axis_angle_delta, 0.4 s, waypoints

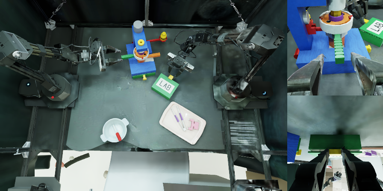R 76 -139 48, -58 39 -71, -56 -83 -1, 22. L 153 138 129, 19 -95 -25, -98 -20 -1, 41. Camera -300 20 983, 27 -1 -96, 1 -100 1

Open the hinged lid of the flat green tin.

right position: 1.7 -1.5 -0.1; rotation: 0.00 0.01 1.00 16.5; gripper: 1.6
left position: 0.0 0.0 0.0; rotation: 0.93 -0.15 0.34 0.2; gripper: 4.0
